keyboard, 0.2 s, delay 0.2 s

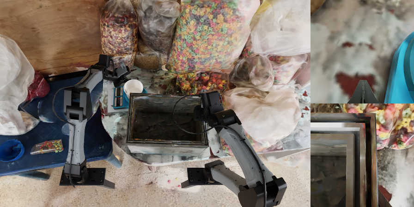R 234 758 367, 0 84 55, 100 0 -1, 19. L -152 903 643, 69 68 25, 35 -1 -94, 0. Camera 943, 2 88 47, 100 -2 0

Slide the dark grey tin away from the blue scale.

R> d25 s1 x19 L> d2 f4
